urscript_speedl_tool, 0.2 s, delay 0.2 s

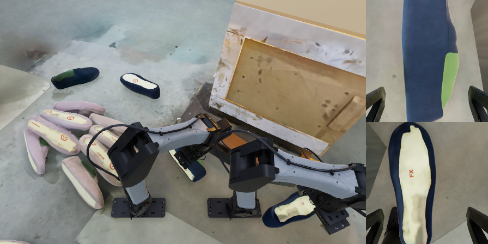R 422 697 150, 10 99 3, 35 0 -94, 97. L 41 760 358, -20 97 15, 76 6 64, 97. Camera 849, 1 83 56, 100 -2 0

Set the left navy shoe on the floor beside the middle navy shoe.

speedl(in_tool([0.000, 0.000, 0.000, 0.00, 0.00, 0.00]), a=5) # right
rq_move(0) # right
speedl(in_tool([0.012, 0.012, 0.105, -0.04, -0.01, -0.06]), a=5) # left
rq_move(0) # left
